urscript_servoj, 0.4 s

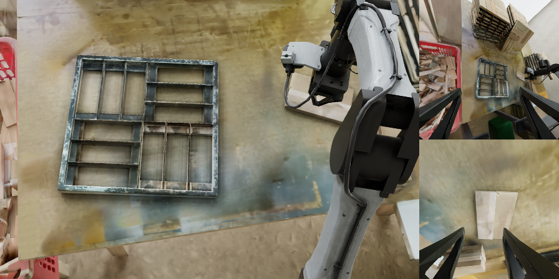R joints -10 132 118 -77 0 -83, 437 -306 80, -2 0 -100, 96 -29 -2, 65. L joints 41 78 97 -82 46 16, 279 309 353, 70 -35 -62, 1 -87 50, 98. Camera -2 4 852, 38 -9 -92, -3 -100 8
servoj([-0.1731, 2.3003, 2.0521, -1.3389, 0.0002, -1.4504]) # right
rq_move(87) # right
servoj([0.7118, 1.3633, 1.6925, -1.4355, 0.8070, 0.2809]) # left
rq_move(0) # left

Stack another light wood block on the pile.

servoj([-0.0357, 2.3478, 1.9831, -1.2223, -0.0017, -1.3140]) # right
rq_move(85) # right
